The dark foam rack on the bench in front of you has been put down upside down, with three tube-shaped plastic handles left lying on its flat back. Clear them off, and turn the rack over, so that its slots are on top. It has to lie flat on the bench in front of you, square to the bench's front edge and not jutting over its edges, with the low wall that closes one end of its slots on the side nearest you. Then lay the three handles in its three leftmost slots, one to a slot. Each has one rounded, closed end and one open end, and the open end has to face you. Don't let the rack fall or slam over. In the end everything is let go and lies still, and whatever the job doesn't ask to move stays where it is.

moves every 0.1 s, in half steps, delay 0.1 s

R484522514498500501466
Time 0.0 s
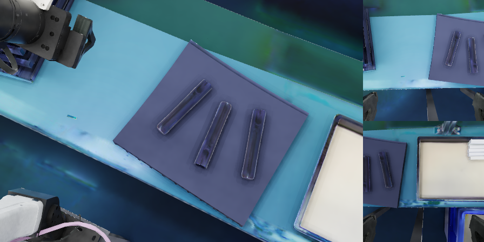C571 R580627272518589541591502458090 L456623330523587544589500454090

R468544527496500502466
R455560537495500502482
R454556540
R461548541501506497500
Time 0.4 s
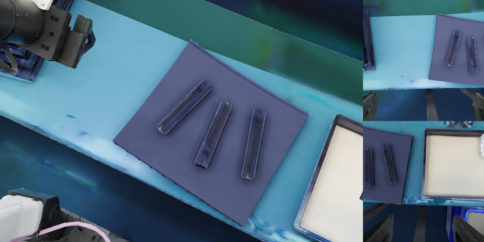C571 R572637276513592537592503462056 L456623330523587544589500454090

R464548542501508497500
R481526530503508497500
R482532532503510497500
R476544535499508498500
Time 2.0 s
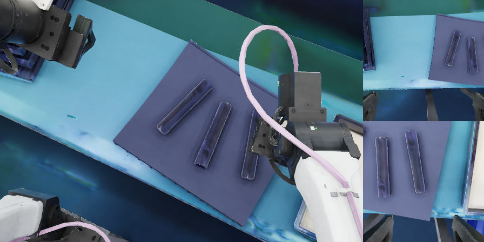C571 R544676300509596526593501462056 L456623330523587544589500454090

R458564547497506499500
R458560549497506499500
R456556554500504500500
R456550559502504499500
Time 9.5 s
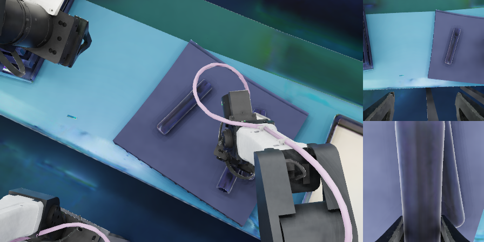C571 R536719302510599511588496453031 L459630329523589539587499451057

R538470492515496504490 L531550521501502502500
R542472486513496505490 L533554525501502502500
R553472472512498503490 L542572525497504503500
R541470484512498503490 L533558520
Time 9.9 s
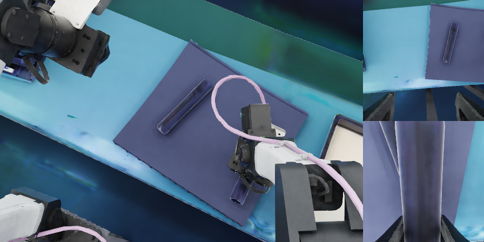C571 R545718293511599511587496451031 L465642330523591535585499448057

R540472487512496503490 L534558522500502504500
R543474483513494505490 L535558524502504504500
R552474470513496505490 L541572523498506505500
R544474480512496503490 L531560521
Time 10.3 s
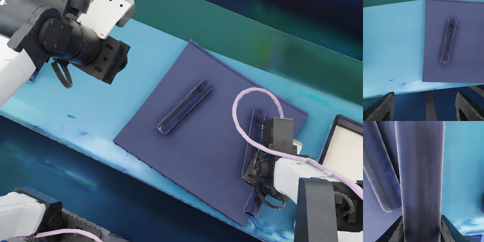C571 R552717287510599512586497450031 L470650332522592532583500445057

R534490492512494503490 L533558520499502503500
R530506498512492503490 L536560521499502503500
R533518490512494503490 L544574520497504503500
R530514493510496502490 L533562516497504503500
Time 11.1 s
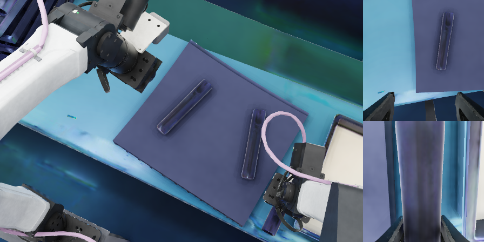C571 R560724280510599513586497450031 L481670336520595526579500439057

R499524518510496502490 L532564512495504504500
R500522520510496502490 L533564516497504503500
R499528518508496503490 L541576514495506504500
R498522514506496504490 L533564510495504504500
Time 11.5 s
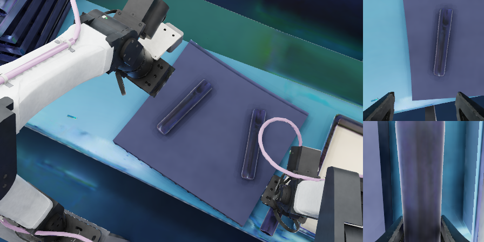C571 R560729280510599513586498450031 L487681338518596521577499436057

R498514516508496503490 L534562511497504503500
R499510522510496502490 L537562514497504503500
R498512521510496502490 L544574515496506506500
R497510517508496503490 L535558515498504505500
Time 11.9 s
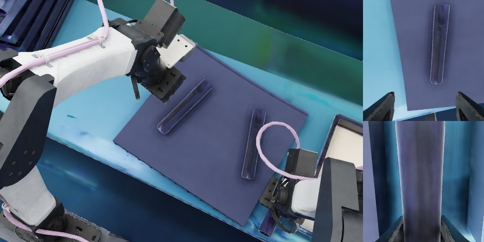C571 R559732280510599514586498450031 L491693338516597516575499433057

R498508516508496503490 L535544519501502502500
R499504518508496503490 L532534523503502501500
R498506516506496504490 L534536522
R496506515506496504490 L529538516499502503500
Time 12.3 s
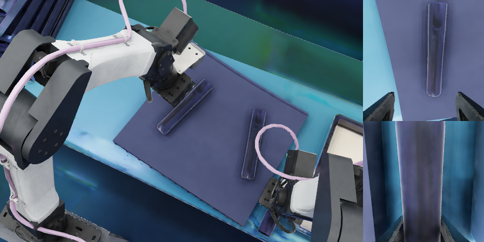C571 R560734280510598514586498450031 L496700340515598515573499432057

R497504517506496504490 L522532510
R497502519506496504490 L520526511499502503500
R497500519506496504490 L517520508
R498500521508496503490 L516520506
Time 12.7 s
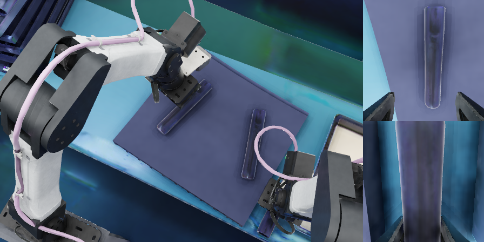C571 R559735280510599514586498450031 L499705341515598514572499431057

R499498522508496503490 L511516504
R499502522508498503490 L509510505
R498508521506496504490 L506506504
R498510521506498504490 L506504504
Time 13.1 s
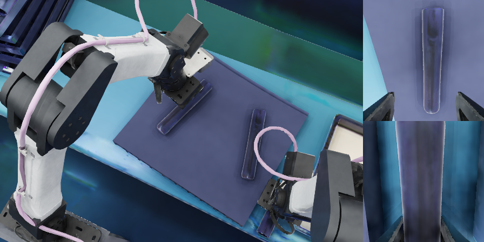C571 R559736280510599514586498450031 L499706341515598514572499430057

R499506522508498503490 L503504503
R500500524508498503490 L503506503
R500496524510498502490 L503504501
R499496522508498503490 L499504498
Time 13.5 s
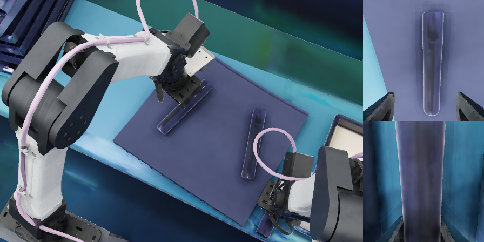C571 R559737280510599514586498450031 L500706342515598515572499430057

R498496521508498503490
R497496519506498504490
R498496516505498502490
R499498513
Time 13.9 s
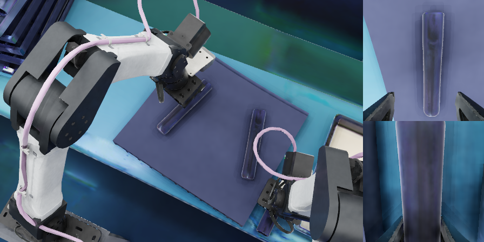C571 R559737281510598516587499450031 L500706342515598515572500431057

R499498507
hold
hold
hold
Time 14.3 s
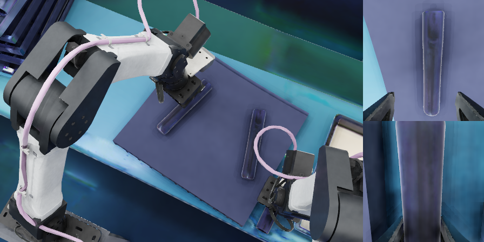C571 R559737282509598517587500450031 L500707342514598514572500431057

hold
R500500500500498500514 L505520498
R500500500500498500511 L508538494498502501500
R500476500500500500507 L513554494
R500454500 L515556495
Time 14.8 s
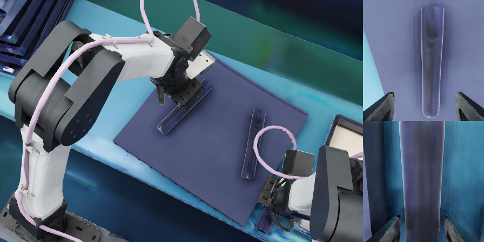C571 R559737282509598517587500451041 L500711340513598512572499430057

R501426502 L517550499
R500408500 L513546501505502496500
R503406488500500500500 L509538500505502496500
R507410473496498502500 L504536498
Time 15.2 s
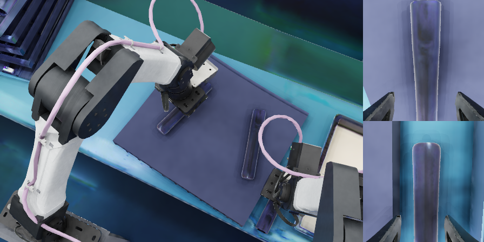C571 R560724287511597522587501451041 L502719340513598512571499430057

R508424464494498501500 L501530497
R523432457499494498500 L501528497
R535438451506488495500 L500526496
R542442453510486493500 L499524494
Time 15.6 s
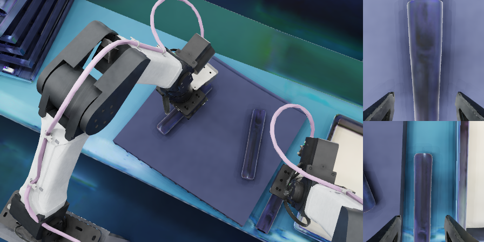C571 R564711284512596526588502453041 L503723341514598513571499429057

R546438462516482491500 L498524495
R545438473520478491500 L497526493
R543442474520478491500 L495526494
R526460480513480494500 L495520494
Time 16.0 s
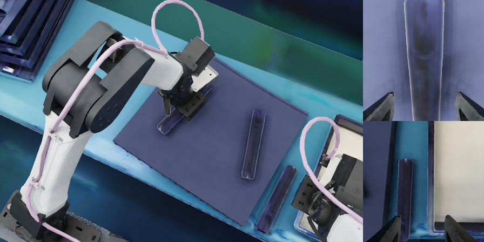C571 R573701280515592536591501458041 L503725341514598513571499429057

R514468483511482495500 L495516494
R511474484510482498500 L495514494
R512474484510486498500 L494516492
R513474485510488498500 L494516492
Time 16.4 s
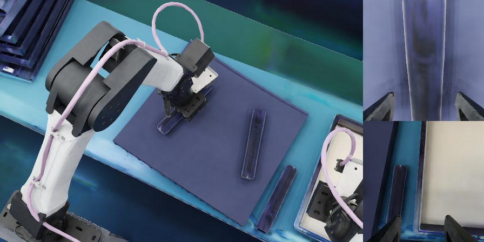C571 R578696278516589542593501464041 L503727341515598514571499429057

R506478489508490499500 L493516490
R504482489508492499500 L494514492
R502484490506492499500 L494512492
R502484490507494501500 L494512492
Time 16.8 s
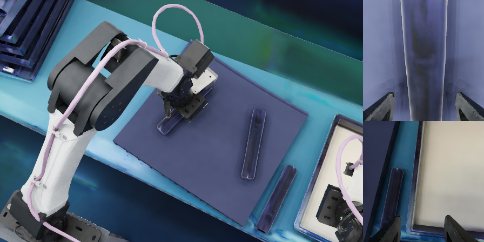C571 R580693277516587546595500468041 L503728341514598514571499429057

R502484490507494501500 L494512492
R503484492507494501500 L494512492
R500486496506496499500 L494512492
R497488497504496500500 L494510492
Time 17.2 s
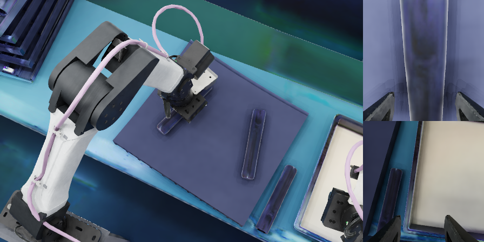C571 R581692276515587548595501470041 L503728341514598514571499429057

R496490500 L494508492
R496492500 L494508492
R497492499 L494508492
R497492499 L495506494
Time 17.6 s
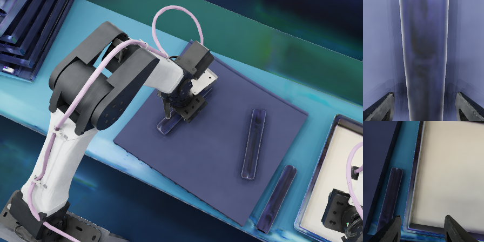C571 R581692276514587548596501471041 L503729340514598514571499429057

R497492499 L498504496
R497496499
R497502497
R498504496
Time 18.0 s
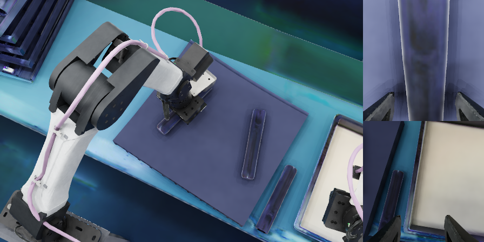C571 R581691276514586550596501471041 L503729340514598514571499429057

R498504496
R498504496
hold
hold
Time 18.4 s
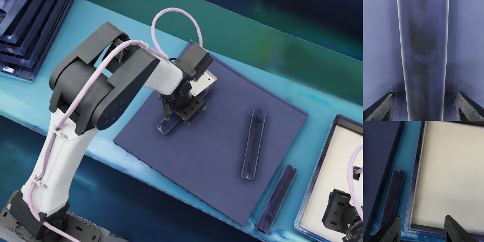C571 R581691276514586549596502471041 L503729340514598514571499429057

hold
hold
L499500498500500500464
L499500498500500500464
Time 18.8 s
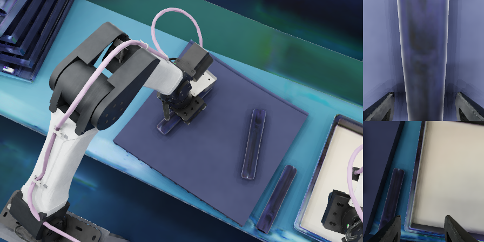C571 R581691276514586549596502471041 L503729340514598514571499429040

L499500498500500500481
L500498500500500500491
L500498500500500500491
L500498500500500500491
L498472501
L496444502
L484434507500486500490
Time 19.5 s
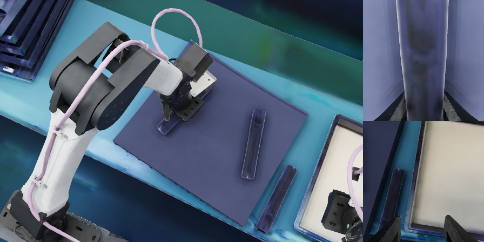C571 R581691276514586549596502471041 L502728339513598512571499429031

L474426516502474499490
L462440528504460498490
L447454533504450498490
L433468536502442499490
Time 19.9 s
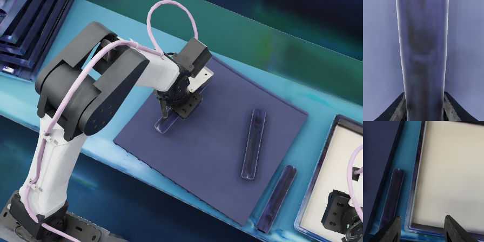C571 R581691276514586549596502471041 L499723340512598514579499438031

L429472538504438498490
L435472542505438498490
L438470543508440499490
L442468546510440498490
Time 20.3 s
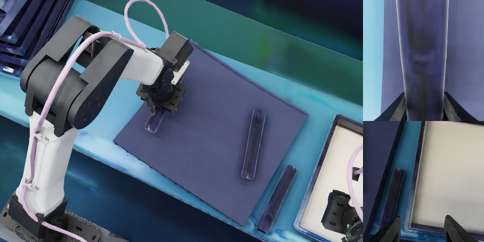C571 R581691276514586549596502471041 L487723343506599514593500463031

L439468545510440498490
L438470543510438498490
L436470544508438499490
L436470544508438499490
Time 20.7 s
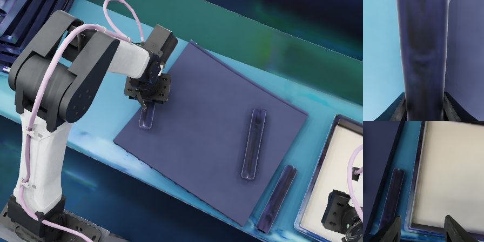C571 R581691276514586549596502471041 L478723347501599516600500490031

L436470544508440499490
L436470544509440500490
L436470544509440500490
L437470546509440500490
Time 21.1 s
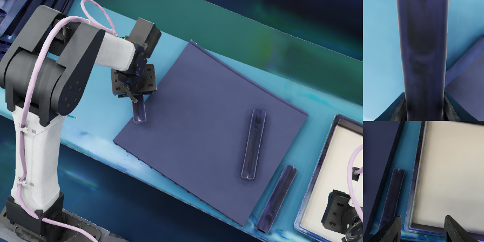C571 R581691276514586549596502471041 L469723350496599516598501518031

L436470548509438500490
L434472549510438502490
L432476544508438503490
L431482537504440505490
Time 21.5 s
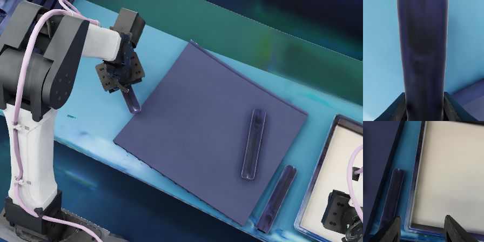C571 R581691276514586549596502471041 L460721355492598517589499545031

L430486534502440504490
L426492531502440504490
L424494527500440504490
L425494524500440504490
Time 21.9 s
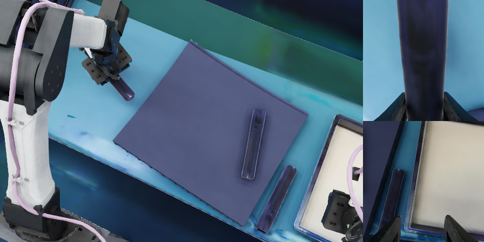C571 R581691276514586549596502471041 L450720360488598515573499568031

L426492526500440504490
L426490526500438504490
L425492524498438505490
L428496521498438505490
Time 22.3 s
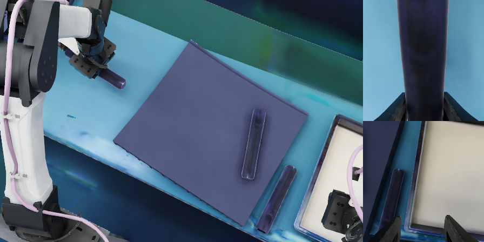C571 R581691276514586549596502471041 L441720364485598511552498586031

L434502514498440505490
L436518509495446504490
L438532508495450504490
L450544507497464503490
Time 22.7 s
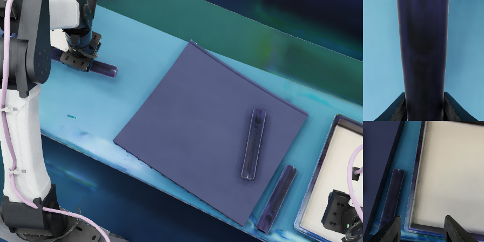C571 R581691276514586549596502471041 L433723367482598506528499596031

L463546501498478505490
L477540503500488504490
L481528511502492505490
L482520514504494505490
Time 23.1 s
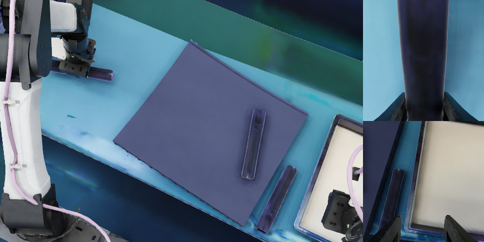C571 R581691276514586549596502471041 L431732365482598502521502598031

L481514517504494505490
L482512519504494505490
L483512516504494505490
L482512513504494505490
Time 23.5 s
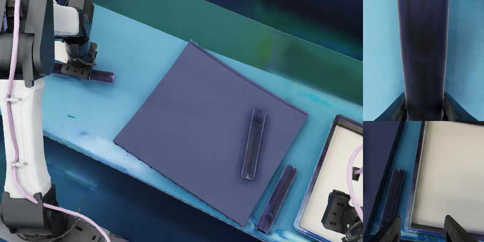C571 R581691276514586549596502471041 L431735366482598503520501598031

L483510510502494505490
L483510510502496505490
L482506508502496505490
L483500510502496505490
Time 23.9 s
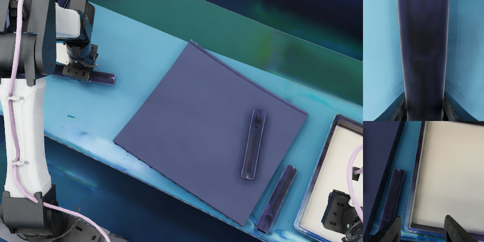C571 R581691276514586549596502471041 L431737366482598503520501598031

L483496512502496505490
L482496508502496504490
L484496507500496504490
L484496507500496504490
L483496505500496504490
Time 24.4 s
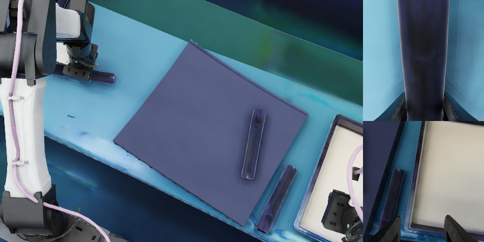C571 R581691276514586549596502471041 L430737367481598504520500598031

L487498499
L491498495
L498500495
hold
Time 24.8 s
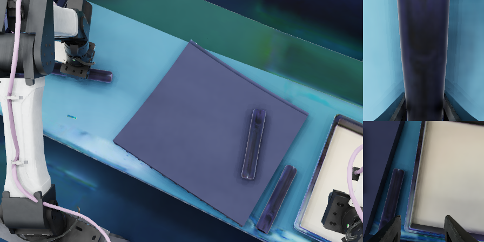C571 R581691276514586549596502471041 L428737367480598504518500598031

hold
hold
hold
hold
L503500501500500500526
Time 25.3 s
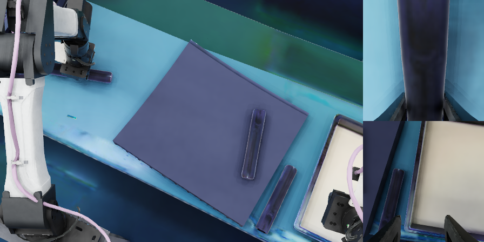C571 R581691276514586549596502471041 L428737367480598503518501598031

L503500501500500500526
L503500501500500500518
hold
hold
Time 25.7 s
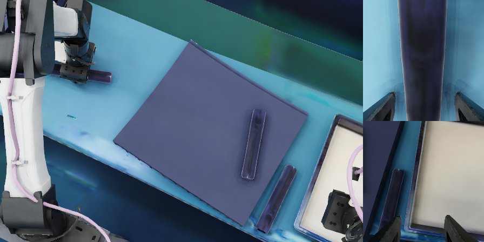C571 R581691276514586549596502471041 L428737367480598503518500598056

hold
L502474499
L500448500
L509418496502502499500
L520388500504504500500
L545394493508516499500
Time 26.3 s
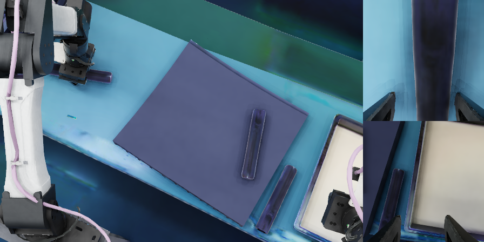C571 R581691276514586549596502471041 L428731366480598501518503598056

L568420481506526499500
L582452463500534500500
L584470458498538501500
L580470464502538499500
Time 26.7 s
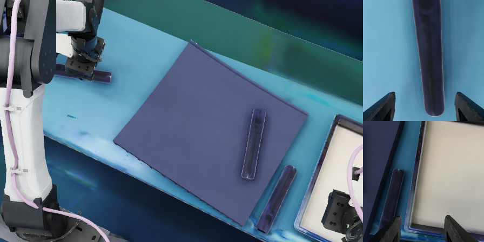C571 R581691276514586549596502471041 L440724361480598503531503595056

L580464473505536498500
L559464491510528498500
L563464494512528497500
L567466488509530496500
